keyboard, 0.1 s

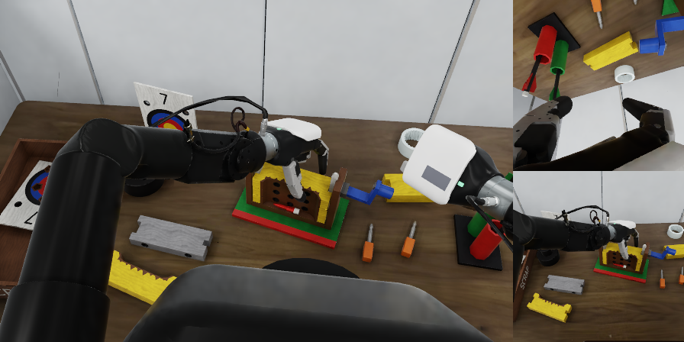R 284 580 430, 35 78 51, -82 -1 58, 57, tips -5 101 187, -5 177 181, -14 122 115, -33 124 111, -52 128 109. L 104 715 528, 38 88 -28, 59 0 81, 61, tips 9 100 185, 8 180 179, 17 123 114, 36 124 110, 55 128 108. Camera 815, 0 79 61, 100 0 0

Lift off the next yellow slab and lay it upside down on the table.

R> z5 L> z2
